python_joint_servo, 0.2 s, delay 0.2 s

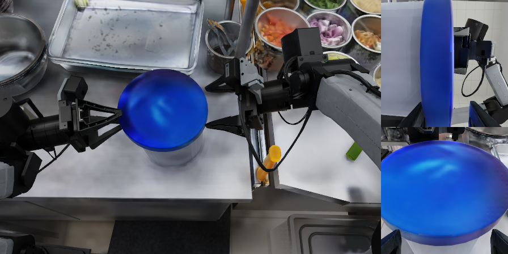R joints 13 101 71 -41 -67 -72, 316 -51 173, -8 93 -37, 99 10 3, 77. L joints 2 81 17 58 72 -85, 269 128 173, 33 -94 -3, 3 -2 100, 38. Camera 44 -37 667, 41 4 -91, 11 -99 0
right.servo_j([0.225, 1.771, 1.234, -0.708, -1.169, -1.252])
right.gripper.move(0.077)
left.servo_j([0.033, 1.418, 0.294, 1.010, 1.261, -1.484])
left.gripper.move(0.038)

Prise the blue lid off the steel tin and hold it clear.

right.servo_j([0.225, 1.771, 1.234, -0.708, -1.168, -1.252])
right.gripper.move(0.076)
left.servo_j([0.032, 1.415, 0.299, 1.040, 1.259, -1.485])
